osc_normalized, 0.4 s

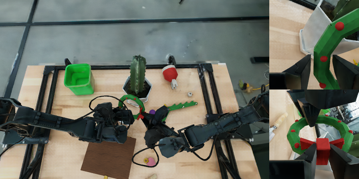R 24 -59 170, 67 69 -28, 53 -19 83, 16. L 72 40 130, 72 -42 -55, -13 -86 50, 27. Camera -149 -7 843, 40 -2 -91, -3 -100 1

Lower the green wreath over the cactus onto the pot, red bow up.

[0.000, 0.000, 0.000, 0.000, 0.000, 0.000, 0.97, -0.130, 0.076, 0.096, 0.003, 0.000, -0.003, 0.03]
